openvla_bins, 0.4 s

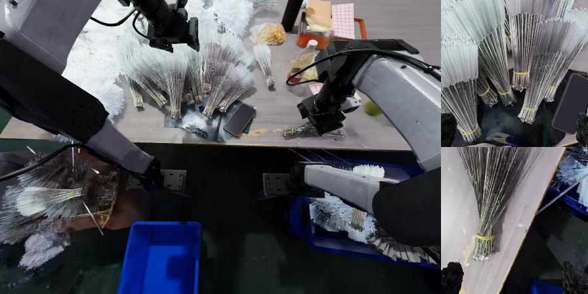R 302 -74 488, 24 33 91, 35 85 -40, 73. L -111 -300 446, 26 0 97, 96 13 -25, 89. Camera 553, -2 -38 -92

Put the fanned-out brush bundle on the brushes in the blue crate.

107 124 146 128 136 139 201 128 128 128 128 128 128 245
